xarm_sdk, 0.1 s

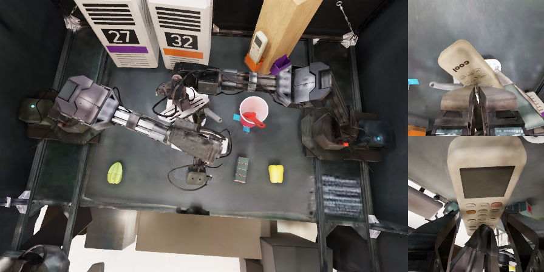R -68 40 160, -42 -10 -90, 58 -79 -19, 45. L -79 22 175, 37 24 -90, -2 97 25, 0. Camera -266 -15 873, 26 1 -97, 7 -100 1
right.set_servo_cartesian([-68.0, 40.1, 160.0, -168.4, 22.7, 40.9])
right.set_gripper_position(559)
left.set_servo_cartesian([-79.2, 22.1, 175.4, 164.2, 21.1, 175.4])
left.set_gripper_position(0)

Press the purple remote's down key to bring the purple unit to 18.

right.set_servo_cartesian([-68.5, 40.6, 160.2, -168.0, 23.0, 41.0])
right.set_gripper_position(0)
left.set_servo_cartesian([-79.3, 24.4, 186.0, 163.9, 21.1, 175.6])
